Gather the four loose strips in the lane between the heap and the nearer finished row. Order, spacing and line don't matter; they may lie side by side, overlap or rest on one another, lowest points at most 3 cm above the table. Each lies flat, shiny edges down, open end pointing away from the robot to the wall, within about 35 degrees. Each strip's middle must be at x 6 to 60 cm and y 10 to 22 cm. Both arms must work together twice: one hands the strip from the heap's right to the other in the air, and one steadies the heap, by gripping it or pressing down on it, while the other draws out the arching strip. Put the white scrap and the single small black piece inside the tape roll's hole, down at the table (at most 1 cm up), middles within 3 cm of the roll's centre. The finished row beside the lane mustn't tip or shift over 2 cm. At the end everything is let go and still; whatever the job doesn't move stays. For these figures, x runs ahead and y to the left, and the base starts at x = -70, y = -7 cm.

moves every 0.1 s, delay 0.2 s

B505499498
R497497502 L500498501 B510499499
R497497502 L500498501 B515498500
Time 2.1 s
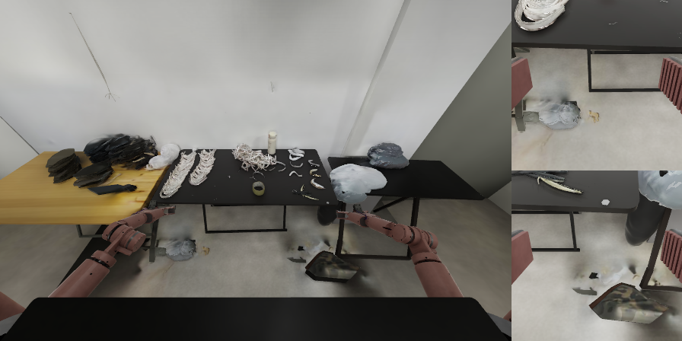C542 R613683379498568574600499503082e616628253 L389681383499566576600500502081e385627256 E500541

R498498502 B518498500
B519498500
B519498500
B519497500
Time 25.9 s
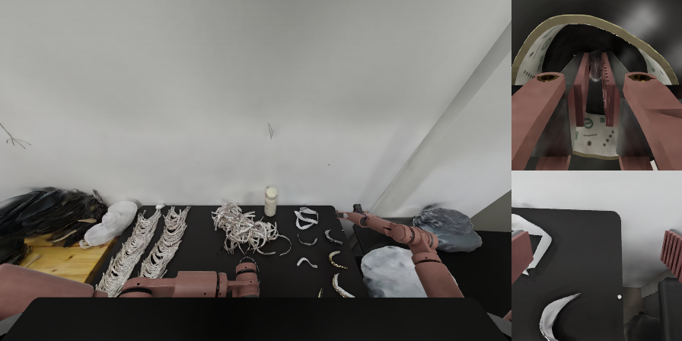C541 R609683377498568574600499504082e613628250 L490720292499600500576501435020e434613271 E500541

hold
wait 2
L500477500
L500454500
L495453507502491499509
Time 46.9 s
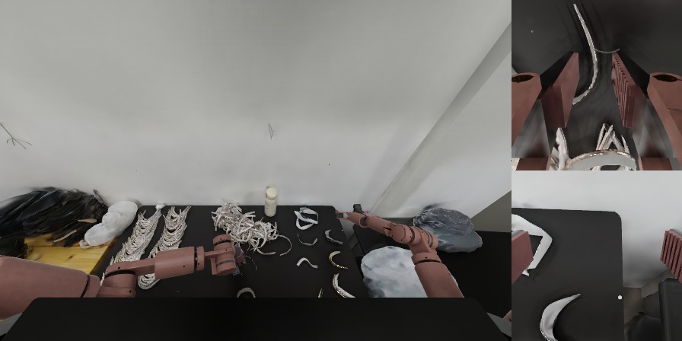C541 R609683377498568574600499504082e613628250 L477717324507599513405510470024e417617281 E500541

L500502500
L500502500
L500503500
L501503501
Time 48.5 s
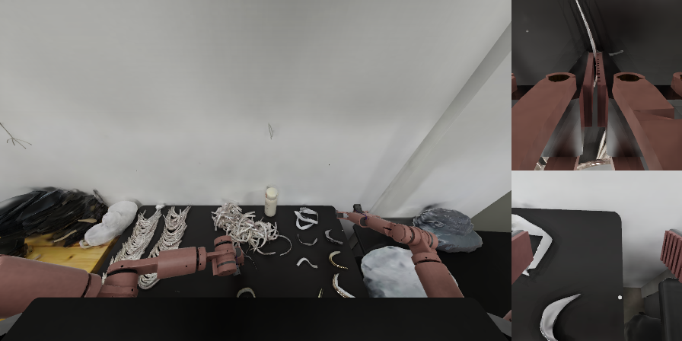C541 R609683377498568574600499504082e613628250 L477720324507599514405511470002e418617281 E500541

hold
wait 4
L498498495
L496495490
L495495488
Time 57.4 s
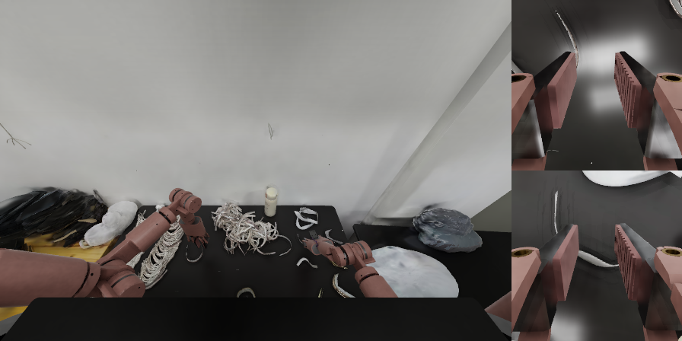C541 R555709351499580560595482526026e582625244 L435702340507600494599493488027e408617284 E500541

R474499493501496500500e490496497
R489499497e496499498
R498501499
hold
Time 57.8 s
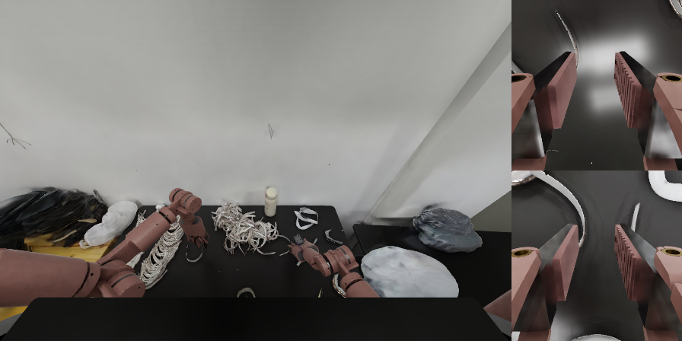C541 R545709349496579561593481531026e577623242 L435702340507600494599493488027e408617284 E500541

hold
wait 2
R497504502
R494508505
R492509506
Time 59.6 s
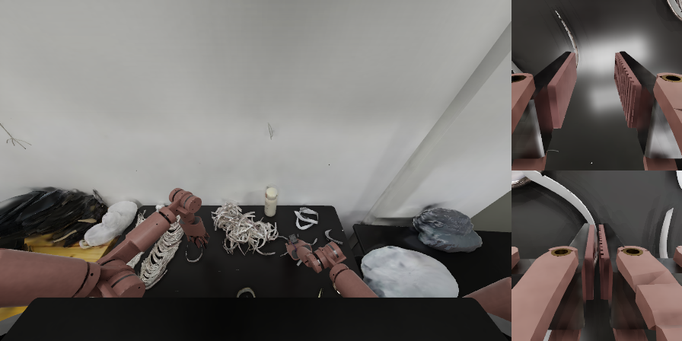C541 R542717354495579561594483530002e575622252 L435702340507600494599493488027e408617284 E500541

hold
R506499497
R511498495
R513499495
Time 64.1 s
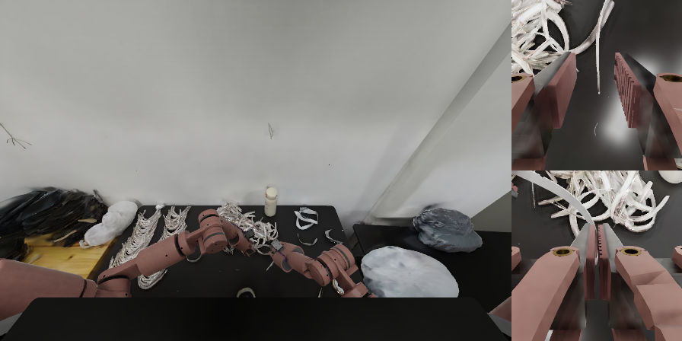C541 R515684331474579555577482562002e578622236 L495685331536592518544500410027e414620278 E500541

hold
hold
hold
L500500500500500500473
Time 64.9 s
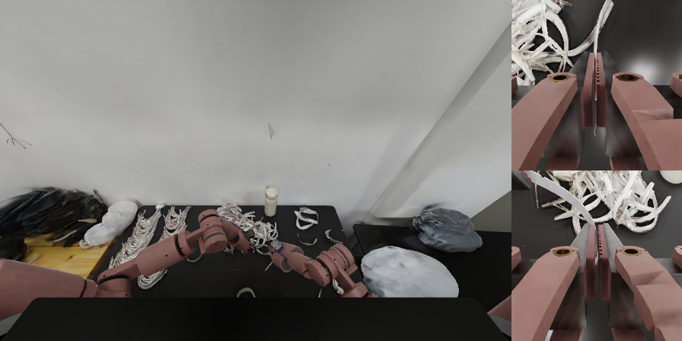C541 R514684330474579555577483561002e578622236 L495685331536592518544500410001e414620278 E500541

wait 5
R500500500500500500528
R500500500500500500528
R500500500500500500522
R500500500500500500505
hold
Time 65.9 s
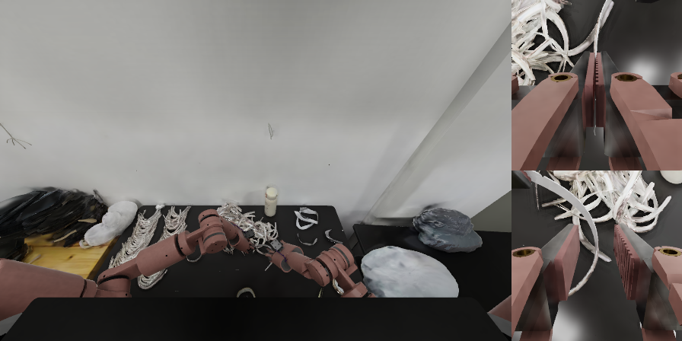C541 R514684330474579555577483561029e579622235 L495685331536592518544500410001e414620278 E500541

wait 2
R505484488
R511467477
R525464484
R538466496
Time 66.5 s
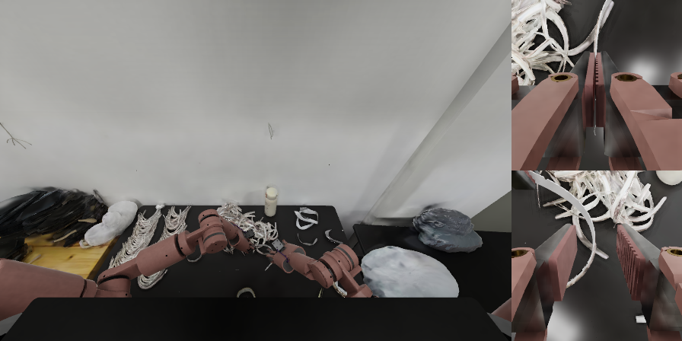C541 R518675327474579555577483561029e582621234 L497684332536592518544500410001e415618279 E500541

R544468501
R544468501
R543467501
R543466501
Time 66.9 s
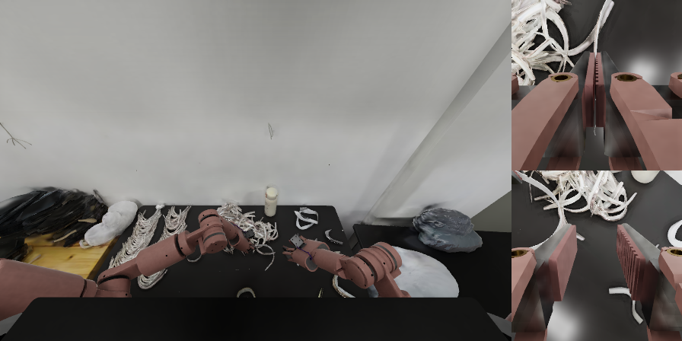C541 R535661326474579555577483561029e589622232 L497684332536592518544500410001e415618279 E500541

R525481501e514505512
R507495502e507502507
hold
hold
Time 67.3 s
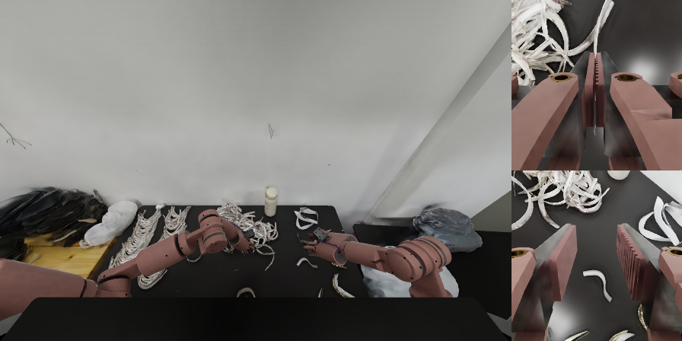C541 R546652326474579555577482561029e595624235 L497684332536592518544500410001e415618280 E500541

hold
L500501500509522504500
L500501500518543508500
L499500502520548510500
L499500502520548510500
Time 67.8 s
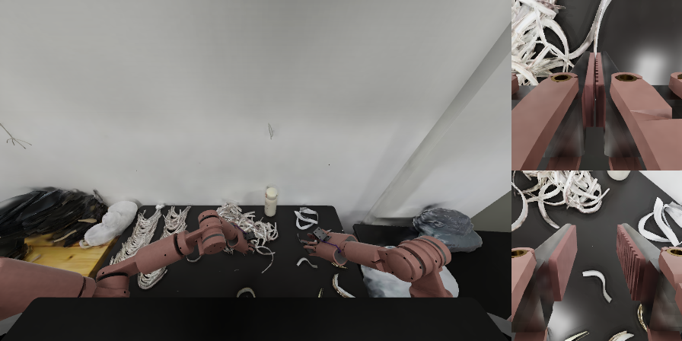C541 R546652326474579555577482561029e595624235 L497684332536591518512514402001e412617284 E500541

L499499502520549510500
L498500502520548510500e493492514
L498500502520548510500e496494509
L500500499519548509500
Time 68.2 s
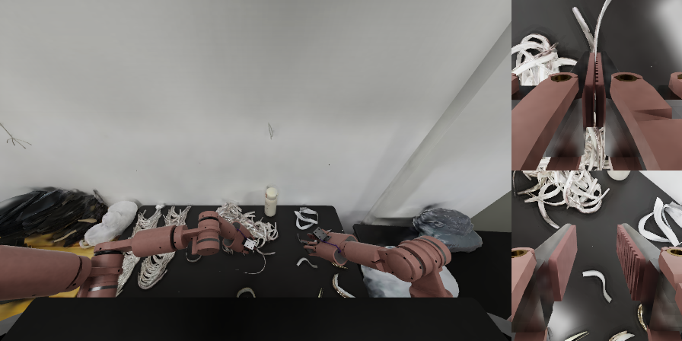C541 R546652326474579555577482561029e595624235 L498683332537591518434539437001e405611296 E500541

L500500501519549509500
L498500502520548510500e495489514
L498499502512527506500e499498503
L500501500502505501500
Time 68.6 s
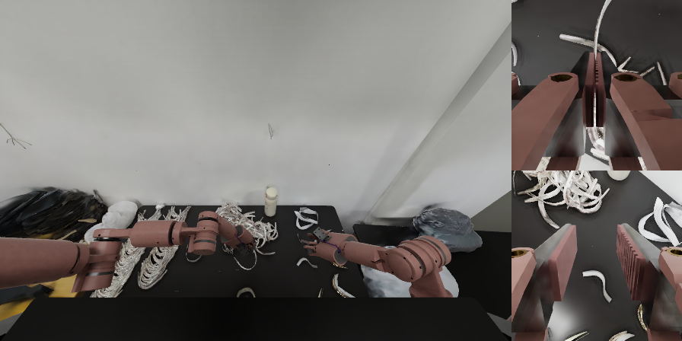C541 R546652326474579555577482561029e595624235 L497683332537591518407536504001e404607301 E500541

hold
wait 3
L494504500499500501500e499501500
L479514499497501506500e497502499
L460526496495502512500e496503498
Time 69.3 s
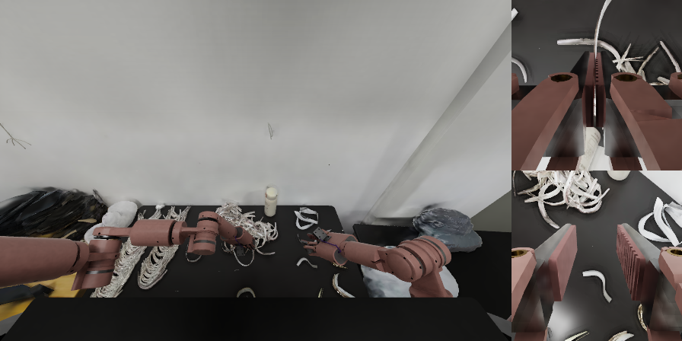C541 R546652326474579555577482561029e595624235 L497684332537591517407536507001e403607302 E500541

L444535491492504515500e494503497
L433538482488506517500e492504496
L427536473484507518500e492505496
L428530464481507516500e492505495
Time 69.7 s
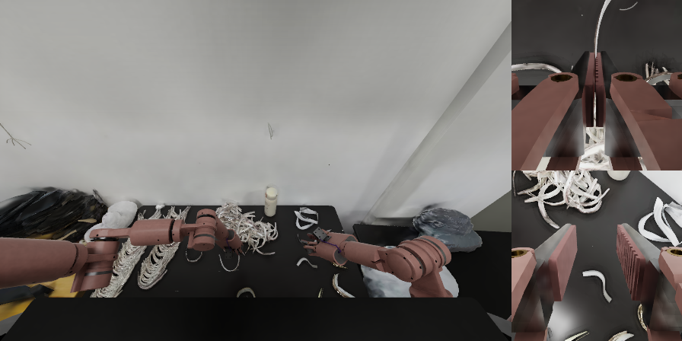C541 R546652326474579555577482561029e595624235 L475697327517599504402516511001e401608300 E500541

L432522459480507513500e491505495
L441514457480507510500e491504495
L453507460481506507500e493503496
L467502468485505504500e495503497
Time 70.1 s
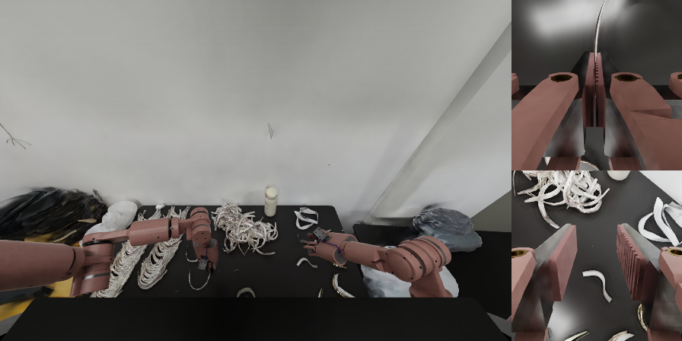C541 R546652326474579555577482561029e595624235 L446707311495597475402500521001e398610299 E500541

L482500481491502501500e496502497
L494500493497500500500e498501499
L499500499
L500500500
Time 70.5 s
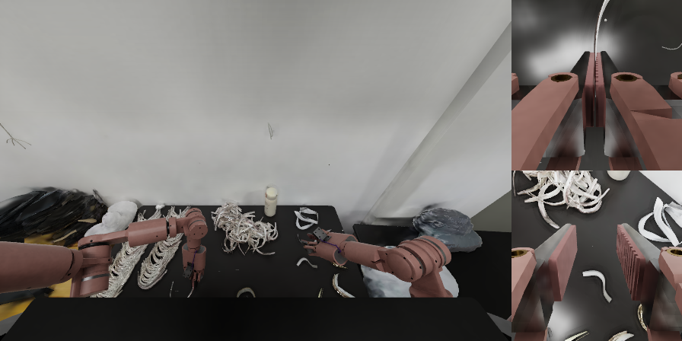C541 R546652326474579555577482561029e595624235 L437708302490592461403501525001e396611298 E500541

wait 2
L499506500
L500512500
L500514500
L500514499
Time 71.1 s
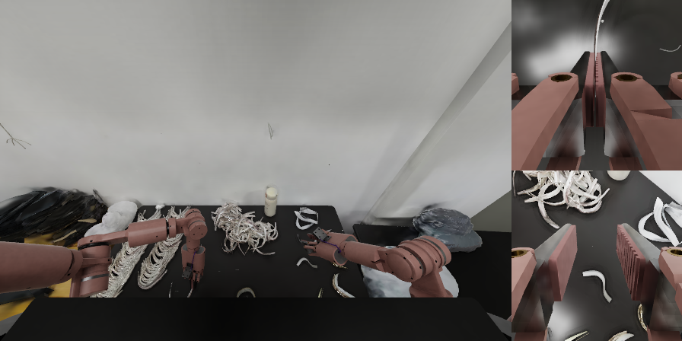C541 R546652326474579555577482561029e595624235 L436710301490591461403500525001e397611297 E500541

L500514499
L500508500500500500522
L501502500500500500522e505502496
L500500500500500500517e503502496
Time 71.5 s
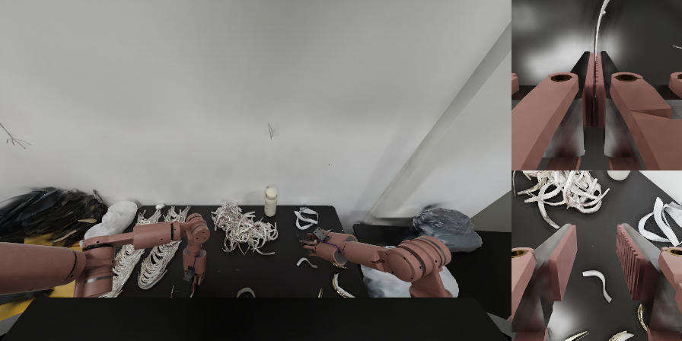C541 R546652326474579555577482561029e595624235 L436715301490591461403500525012e399611296 E500541

hold
hold
hold
hold
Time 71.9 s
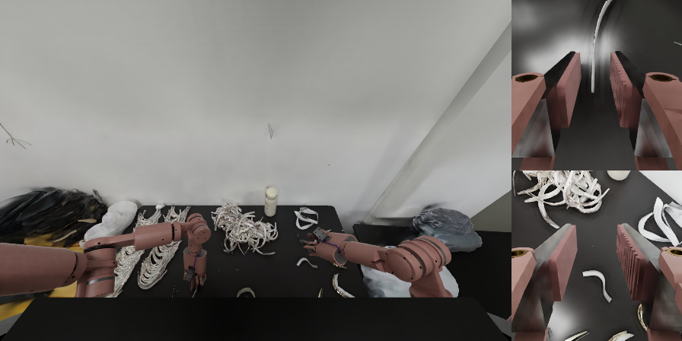C541 R546652326474579555577482561029e595624235 L436715301490592461403500525021e400611297 E500541

L502485506
L504471513
L509463517500492501500
L512459517499484502500
L508476511501469510500
L503494504503455519500
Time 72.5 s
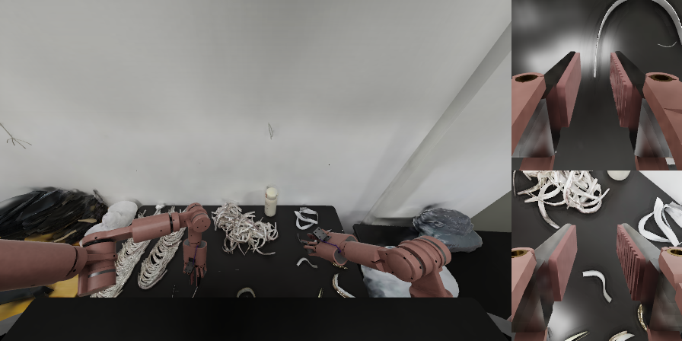C541 R546652326474579555577482561029e595624235 L439701307493591459401498513021e399609299 E500541

L501500499503452521500
L501500499503452521500
L501500499503452521500
L501500499503453521500
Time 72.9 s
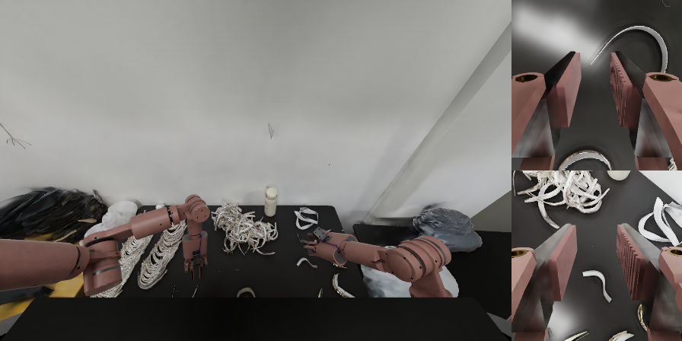C541 R546652326474579555577482561029e595624235 L439699308494591459422470445021e401610298 E500541

L501501499502474512500
L501501499500495502500
hold
hold
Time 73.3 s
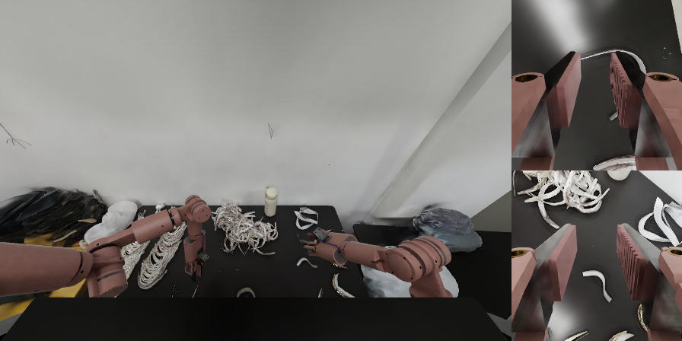C541 R546652326474579555577482561029e595624235 L439699308494591460458461418021e403612295 E500541

L505502501501497499500e500502498
L520507503503491496500e501506491
L536513506506482493500e501511483
L549516511508473490500e501515475
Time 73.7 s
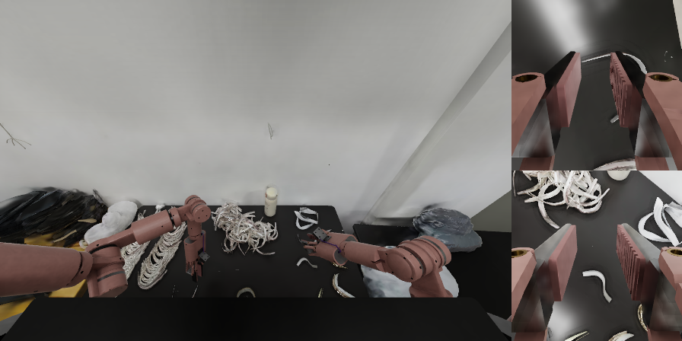C541 R546652326474579555577482561029e595624235 L443701309498592461462463415021e403613292 E500541

L555515518508466487500e501517469
L553509526507461485500e502517465
L545504534506457484500e502517461
L531499540505456485500e503514460
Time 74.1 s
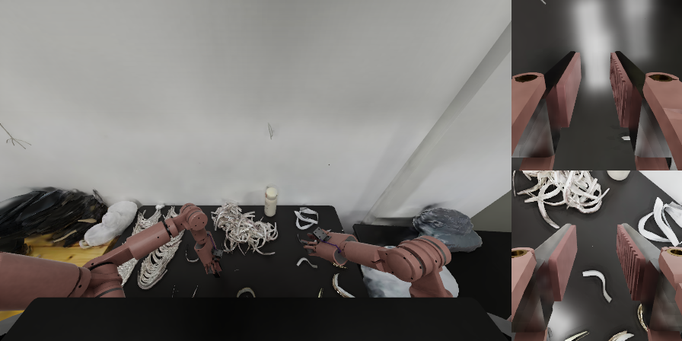C541 R546652326474579555577482561029e595624235 L465706318531593481503479402021e404619281 E500541

L515496543504458486500e503511461
L501494541503461487500e503508465
L490494535502467489500e503506469
L486495526501476492500e503503477
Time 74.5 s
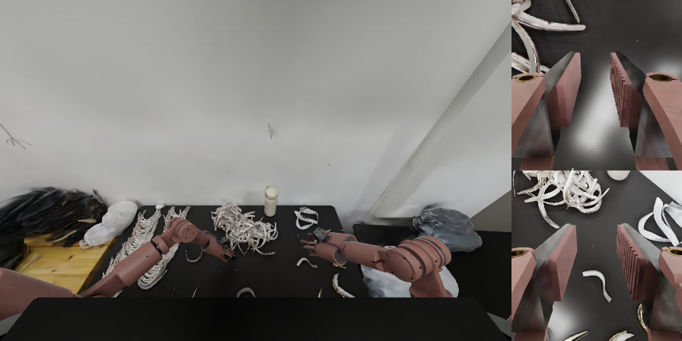C541 R546652326474579555577482561029e595624235 L473704339553583518561478424021e405624265 E500541

L489497514501486496500e502502487
L495499505500494499500e500501494
hold
hold
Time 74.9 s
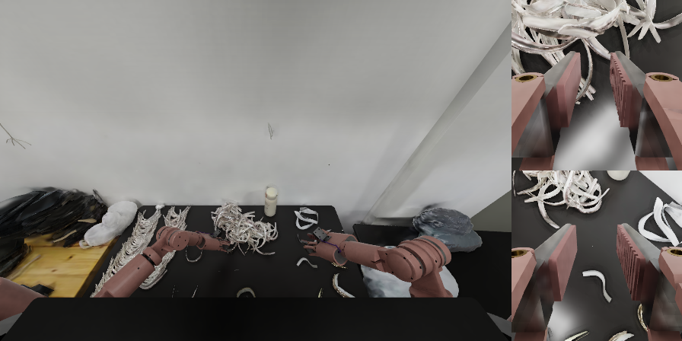C541 R546652326474579555577482561029e595624235 L470703344553580529573475437021e405625259 E500541

hold
hold
L501506502
L502511504
L501508503
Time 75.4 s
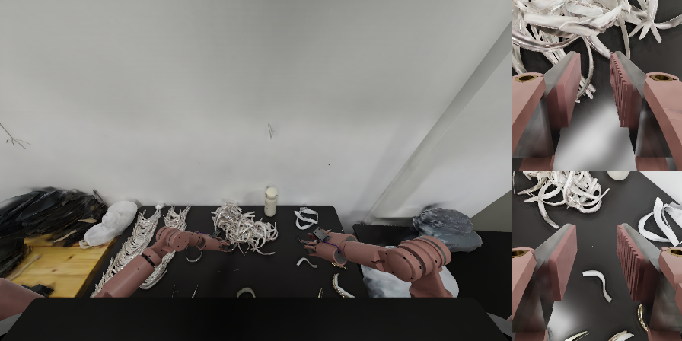C541 R546652326474579555577482561029e595624235 L470703345553580529573475437021e406625259 E500541

L503507503
L507510504
L508511504
L507510504e497499510
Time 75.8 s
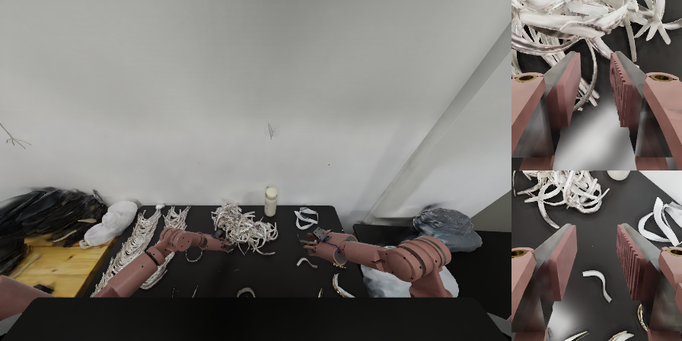C541 R546652326474579555577482561029e595624235 L472708346553580529573475437021e406625262 E500541

L503505502e495500507
hold
L500500500500500500479
L500500500500500500479
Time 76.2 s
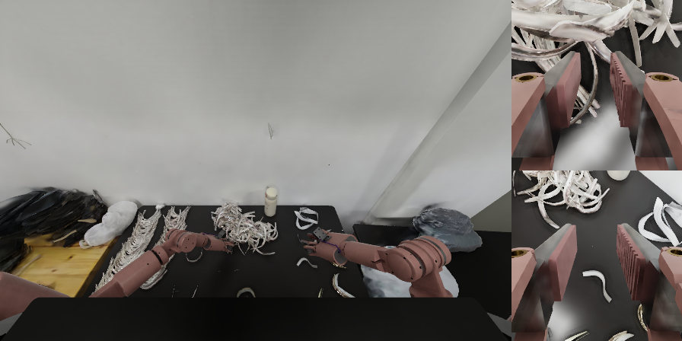C541 R546652326474579555577482561029e595624235 L473710347553580529573475437021e406624264 E500541

L500500500500500500489
hold
hold
hold
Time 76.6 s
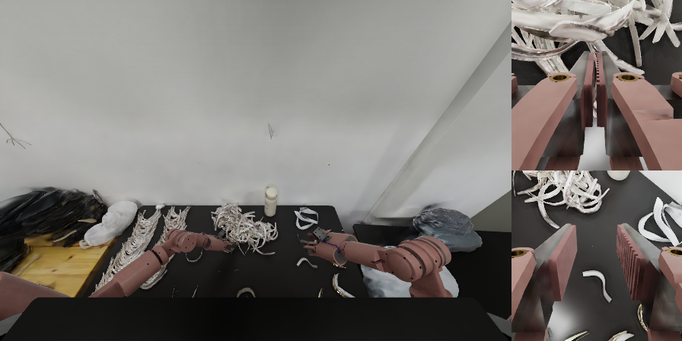C541 R546652326474579555577482561029e595624235 L473710347553580529573475437001e406625263 E500541

L501500494
L502500488
L503501486
L503500486
L503500485
L503500485
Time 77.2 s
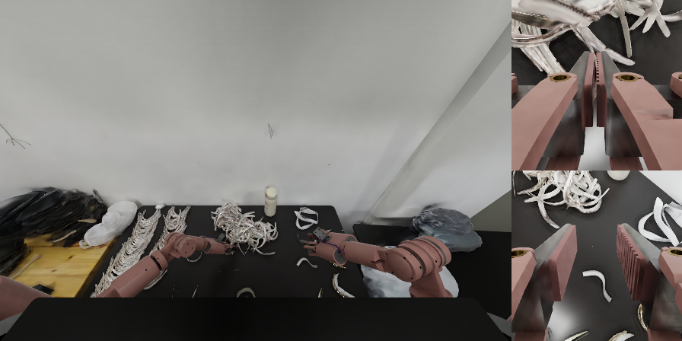C541 R546652326474579555577482561029e595624235 L474710341553580529573475437001e406625259 E500541

L502500485e494503488
L502500488e492502492
L501501488
L502500487
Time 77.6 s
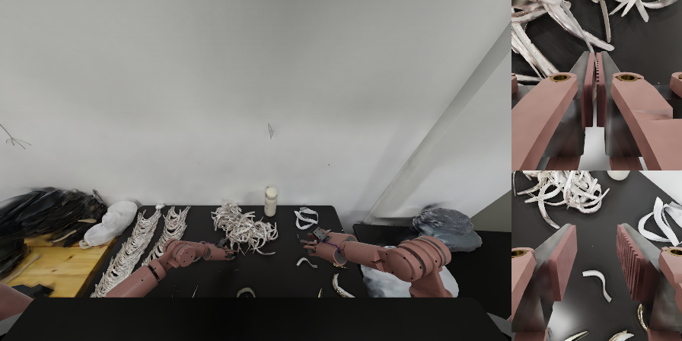C541 R546652326474579555577482561029e595624235 L475710335553580529573475437001e406626253 E500541

L502500486
L503500485
L503500485
L502500485e493501489
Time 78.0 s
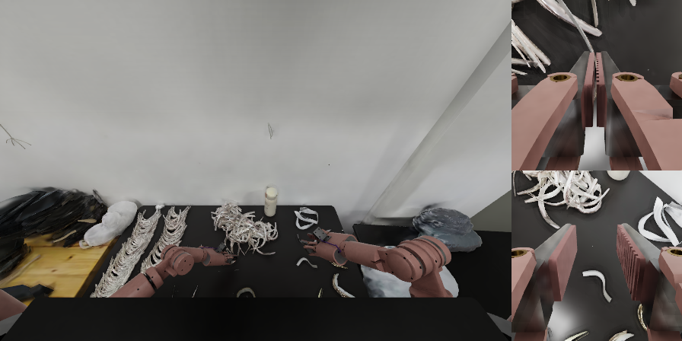C541 R544654325474579555577482561029e593625234 L474711330553580529573475437001e403628248 E500541

L502500486e491501491
L501501488
L501478489
L501454489
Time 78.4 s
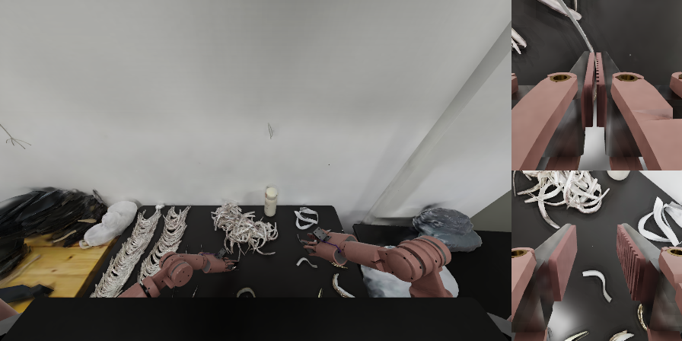C541 R544654325474579555577482561029e593625234 L475711324553580529573475437001e402628243 E500541

L501469494
L501492498e494501499
Le494501502
hold
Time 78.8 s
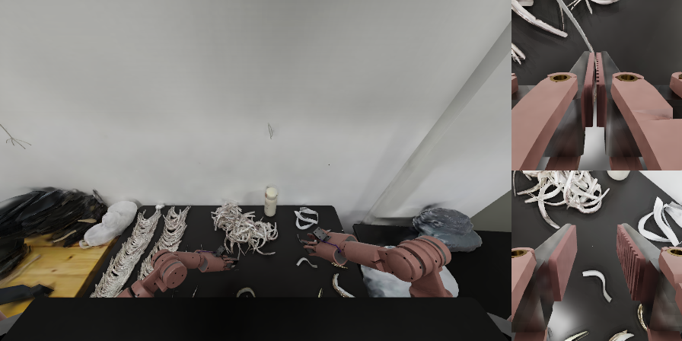C541 R544654325474579555577482561029e593625234 L476699321553580529573474437001e403627239 E500541

hold
hold
L488505498501502502500e491501499
L457516492501506506500e472502496
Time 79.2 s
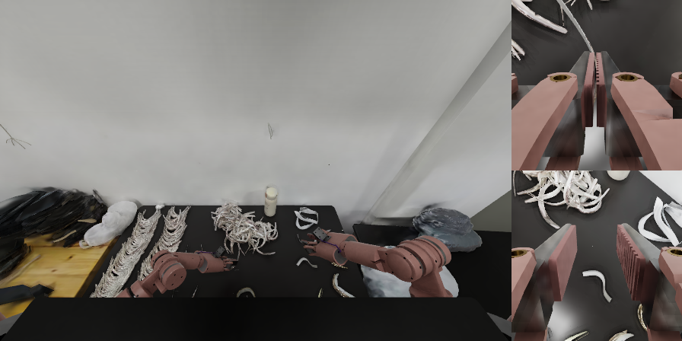C541 R544654325474579555577482561029e593625234 L476699321553580529573474437001e399628239 E500541

L422526485501510512500e451500494
L402524482502514515500e439496493
L401516482503516515500e437491494
L418506487503514513500e446488496
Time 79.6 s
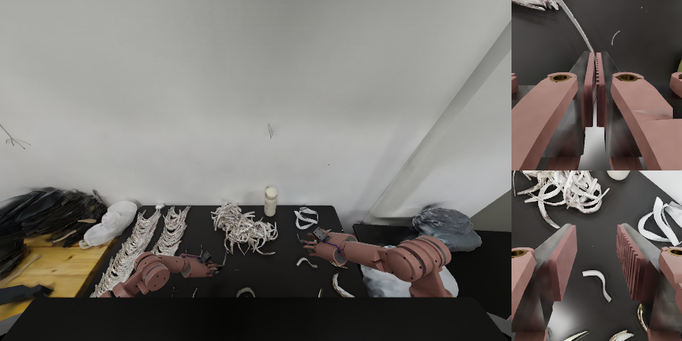C541 R544654325474579555577482561029e593625234 L443708315543587523563489423001e383627237 E500541

L449501491501510508500e466491499
L480500497500504503500e487496500
L495500500
hold
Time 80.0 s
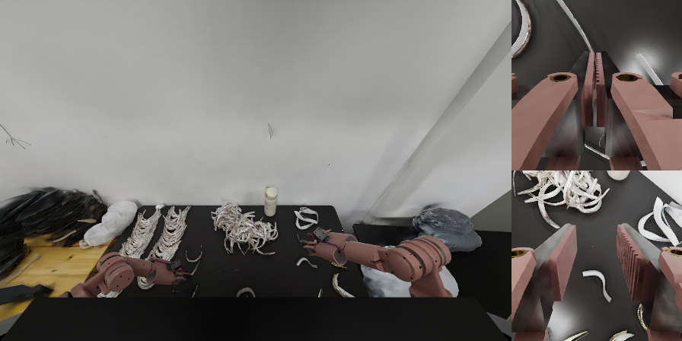C541 R544654325474579555577482562029e593625234 L425709312537591520555496417001e370624236 E500541

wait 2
L500506500
L500512500
L500514499
L500514500
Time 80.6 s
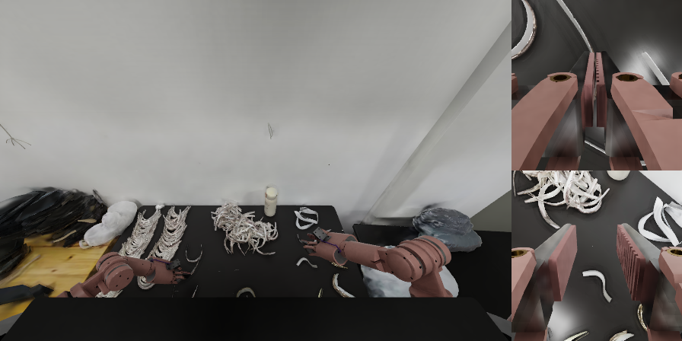C541 R544654325474579555577482562029e593625234 L425711312537591520555496417001e369624236 E500541

L500514500
L500508500
L500502500500500500522
L500500500500500500522
